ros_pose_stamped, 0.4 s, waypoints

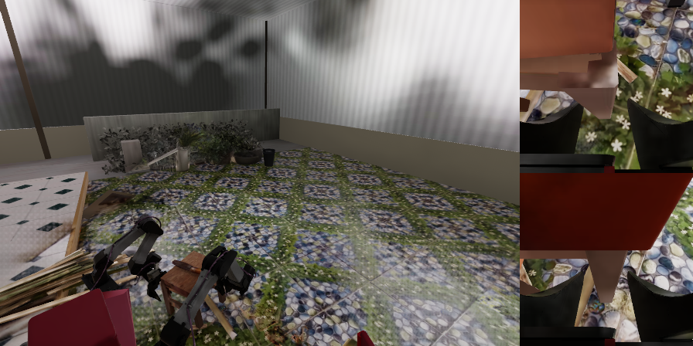R 429 -82 159, -5 97 -22, 100 7 7, 62. L 211 118 129, 7 -95 -31, -100 -5 -7, 62. Camera -270 -903 1171, 75 58 -33, 61 -79 0
right_pose: {position: {x: 0.4291, y: -0.0823, z: 0.1592}, orientation: {x: -0.517, y: -0.585, z: -0.445, w: 0.438}}
right_gripper: {position: 0.0620}
left_pose: {position: {x: 0.2111, y: 0.1178, z: 0.1285}, orientation: {x: 0.573, y: -0.571, z: 0.445, w: 0.384}}
left_gripper: {position: 0.0617}

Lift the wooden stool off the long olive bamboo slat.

right_pose: {position: {x: 0.4301, y: -0.0804, z: 0.1546}, orientation: {x: -0.530, y: -0.585, z: -0.437, w: 0.431}}
right_gripper: {position: 0.0616}
left_pose: {position: {x: 0.2183, y: 0.1149, z: 0.1243}, orientation: {x: 0.586, y: -0.567, z: 0.444, w: 0.372}}
left_gripper: {position: 0.0621}
